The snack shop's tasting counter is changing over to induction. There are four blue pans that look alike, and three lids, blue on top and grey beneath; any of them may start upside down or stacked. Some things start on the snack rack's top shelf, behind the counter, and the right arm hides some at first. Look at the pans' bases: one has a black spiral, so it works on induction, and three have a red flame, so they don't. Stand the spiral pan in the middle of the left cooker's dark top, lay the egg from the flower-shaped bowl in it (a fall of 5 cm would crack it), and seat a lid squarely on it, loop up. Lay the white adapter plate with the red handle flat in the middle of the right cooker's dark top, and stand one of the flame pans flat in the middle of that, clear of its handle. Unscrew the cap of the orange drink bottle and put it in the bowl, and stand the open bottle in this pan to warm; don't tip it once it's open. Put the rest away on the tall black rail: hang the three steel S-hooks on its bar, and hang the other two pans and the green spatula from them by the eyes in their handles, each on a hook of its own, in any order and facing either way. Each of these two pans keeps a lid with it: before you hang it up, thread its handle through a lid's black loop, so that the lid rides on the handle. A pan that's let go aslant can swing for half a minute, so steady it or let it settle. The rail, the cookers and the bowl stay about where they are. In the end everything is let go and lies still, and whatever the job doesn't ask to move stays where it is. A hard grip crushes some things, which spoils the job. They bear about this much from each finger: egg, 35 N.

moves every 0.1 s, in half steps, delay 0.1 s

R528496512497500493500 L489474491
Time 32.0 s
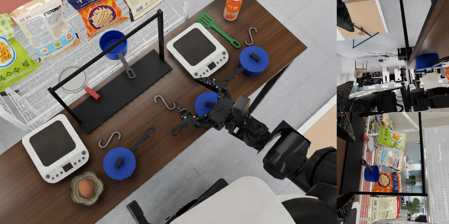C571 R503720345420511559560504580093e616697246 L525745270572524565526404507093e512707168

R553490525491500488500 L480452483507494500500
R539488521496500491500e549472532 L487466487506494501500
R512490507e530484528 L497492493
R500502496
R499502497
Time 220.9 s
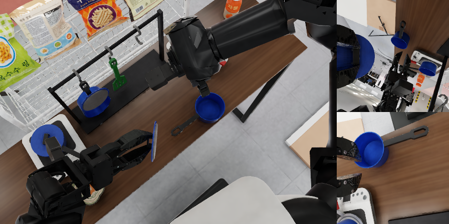C571 R522731347522597500461509592024e568623337 L486688297575542551506418558032e445697190

hold
hold
hold
hold
hold
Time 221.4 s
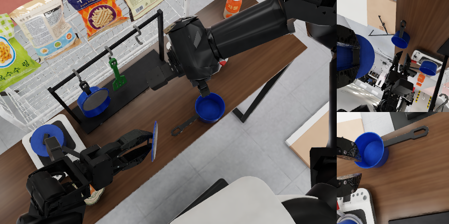C571 R522731347522597500461509592024e568622337 L486687297575541551506418557032e446698190

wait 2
R503518499
R505534499
R509538496
R505520496
R504516498
R503518499
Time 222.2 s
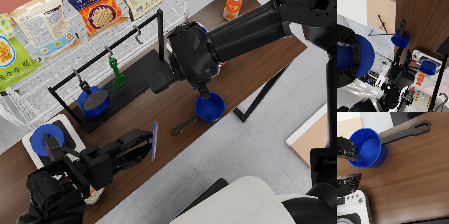C571 R523738347522597500461509592024e567626338 L486687297575541551506418557032e446698190

R505520499e491502499
R504516500e491498499
R505512503
R504514500
R504516498
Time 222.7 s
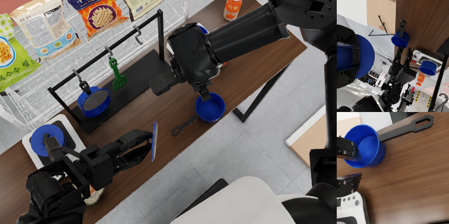C571 R524741347522598500461509592024e566626338 L486687297575541551506418557032e446698190

R504512498
R501504498501500498476
R501502498501500498476
R501500498500500500483
hold
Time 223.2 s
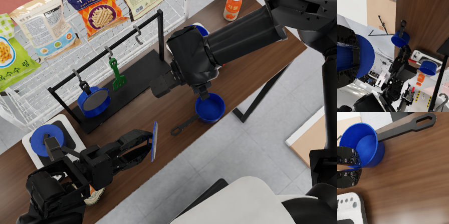C571 R524743347523597500461509592003e566628338 L486687297575541551506418557032e446698190

hold
hold
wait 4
R499470502 L502494501492494498490
R499440502 L505488503485486498490
R494428506 L506486501484486500490
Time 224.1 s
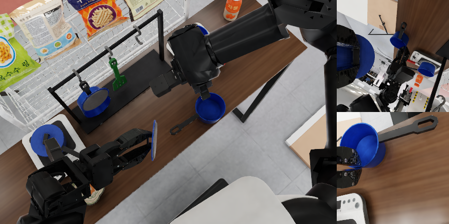C571 R525739346523597500461509592003e567626338 L486687298574543552502421561032e446698189

R478440510497498512498 L509486501484486500490e486490492
R457446516495498523498 L508486502482484499490e487490494
R461456518497500521498 L509486501485486498490
R450466517496498526498 L511484502484486500490
R438472518493496531498 L511484502479482499490
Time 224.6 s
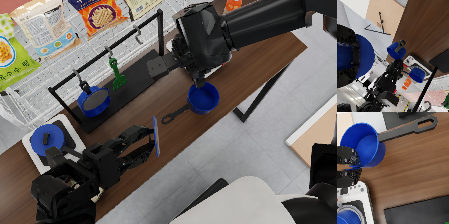C571 R517726349508600497459506591003e575618337 L487684299566550555490432573032e444696189

R456480515495498523498 L512482500487488499490
R453482516496498526498 L513482501487488499490
R439478517493498535498 L511482504478482498490
R437478516492498537498 L508500514482486499490
R441482513492498537498 L501524526488490500490
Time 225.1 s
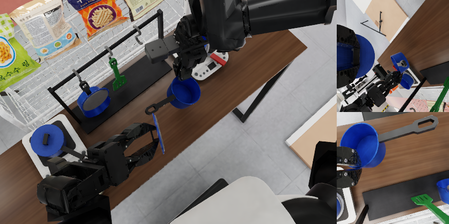C571 R502721353481598491455499590003e585621337 L488681300558559556477447581032e442694195

R443486505492498537498 L499526518493494500490
R449490504492498537498 L503506507
R451494496491496539498 L502500501
R456496495492498537498
R462500489492498537498
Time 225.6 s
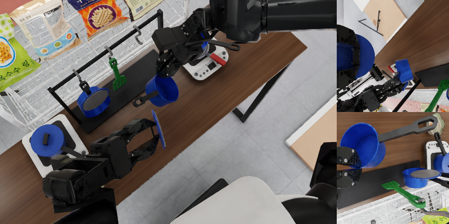C571 R487718353449584483454490588003e594629336 L488684302556562555474450582032e441693198

R461502483492496537498
R469508481490498536498 Le492494498
R471510478492498537498 Le492494498
R479516473492498537498
R480520467490496536498
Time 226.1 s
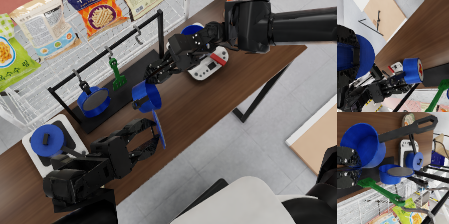C571 R478718347423560475457480588003e599639335 L488684302556561555474450582032e441693198

R486522466490498532498
R489522468493498526498
R490518473494498522498
R494510487497498512498
R495508490498498511498
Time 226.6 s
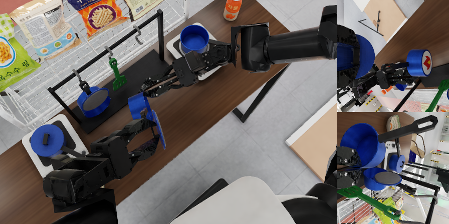C571 R475722340412537470460476588003e596650335 L488684302556562555474450583032e440693198

R493502489497500512498
R493510484497498510498
R494506487498498511498
R493504489498500511498
R496506488498500511498
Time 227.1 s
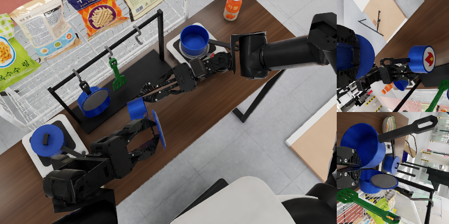C571 R474724337409528469462474589003e593655334 L488684302556561555474450582032e440693198

R493504489498498511498
R494502494
hold
R497496501
R498496499
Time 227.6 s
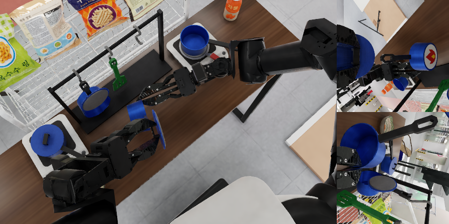C571 R473725335408523468463473589003e591659334 L488684302556561555474450582032e440693198

R498496499
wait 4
L487510511494500499490
L475520522489502498490
L474528524494502499490
L482534517
L489536514
L493534512
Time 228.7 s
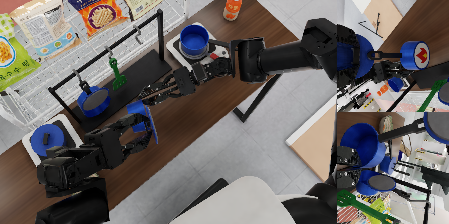C571 R473724335408522468463473589003e591659334 L484690307557563552475453585032e440692199

L495536516
L496540519
L497550524
L497558528
L496560526
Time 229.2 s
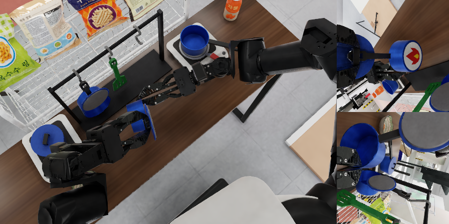C571 R473724335408522468463473589003e591659334 L482700312557563552475453585032e442694199

L495552523e521516508
L496542519e521516508
L498524511
L498518508
L498520511
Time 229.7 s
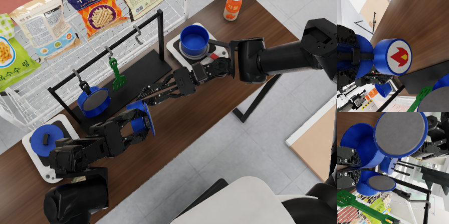C571 R473724335408522468463473589003e591659334 L481710317557563552474454585032e445696200

L499522509
L499520509
L500516507
L499516506
L499514506
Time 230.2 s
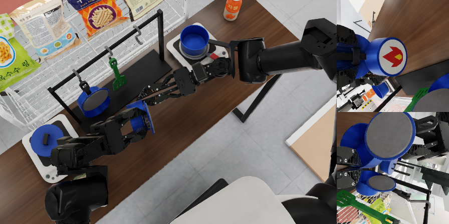C571 R473724335408522468463473589003e591659334 L481714319557563552474454585032e446697201

L499514506
L501508505
L501504503e511506504
Le510506503
hold
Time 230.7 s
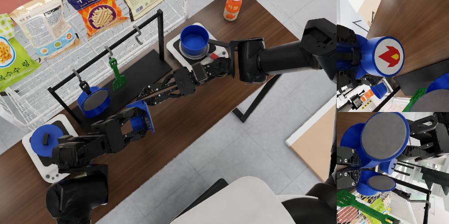C571 R473724335408522468463473589003e591659334 L480716320557563552475454585032e447697202

hold
hold
L500502500500500500520
L500500500500500500520
L500500500500500500517
L500500500500500500508
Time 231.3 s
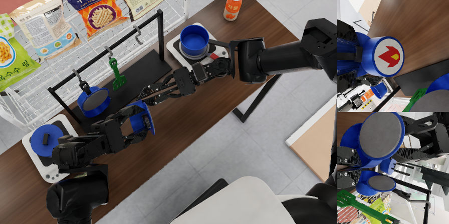C571 R473724335408522468463473589003e591659334 L481716320557563552474454585045e447698202

hold
hold
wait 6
L483484482501502503500
L464468467501502505500
L451458461503502507500
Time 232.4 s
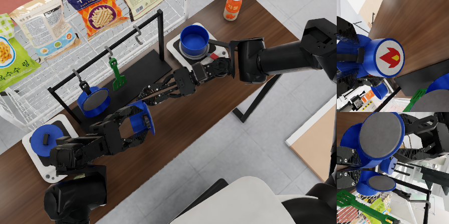C571 R473724335408522468463473589003e591659334 L479714317557564551476453585050e446697200

L470472472
L471486471506506518500
L468494460509514531500
R507504516493516500498 L460496457512514535500
R515508530486530501498 L461496460512514535500
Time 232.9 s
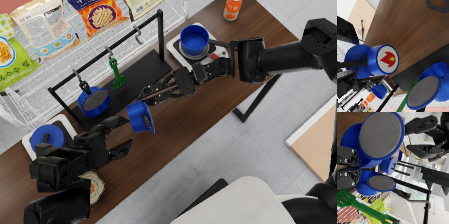C571 R473724336407522470465473590003e592659333 L469709308550570551490446584050e440693193

R524514533484534500498 L464498459510514534500
R523512532484532500498 L467498459510514534500e462456451
R521510531484532500498 L467498459512516535500e462452447
R521510531484534500498 L465498458512516535500
R522510530484534500498 L467498459510514534500
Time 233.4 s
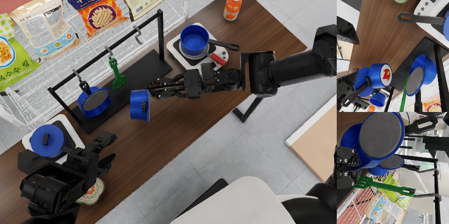C571 R478727345402519498495487599003e599659331 L460709298534578553520439577050e432684181

R522510530484532500498 L465498458510514534500
R521508531483532501498 L467498459510516534500e482452445
R521508531485534502498 L465500458510516534500e485450444
R521508531486534501498 L465498458510516534500
R518506532485532502498 L466498456510514534500
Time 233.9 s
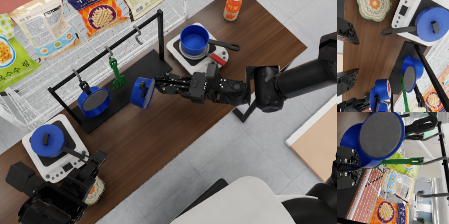C571 R483730354406521526527501596003e603660330 L451708287516580557549443566050e428673167

R519504535485532502498 L466498456510514534500
R518504532485534502498 L468500457510516534500
R517504529485532502498 L468500457510516534500
R516506528485532502498 L469500455510516534500
R515504530485532502498 L467502454510514534500
